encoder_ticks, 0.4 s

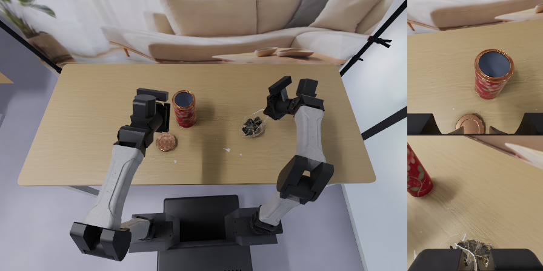R joints -20 107 97 -51 -40 -45, 434 -290 165, 57 47 -67, 60 -80 -5, 4. L joints -14 81 80 -39 -1 0, 375 137 230, 75 -16 -64, -21 -98 0, 36. Camera -6 5 905, 42 -3 -91, -5 -100 1
1819,3263,3153,1468,1596,1539,4,1894,2972,2954,1609,2036,2043,36

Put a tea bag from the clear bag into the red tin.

1841,3178,3064,1506,1605,1553,1,1705,3118,3084,1673,2043,2045,36
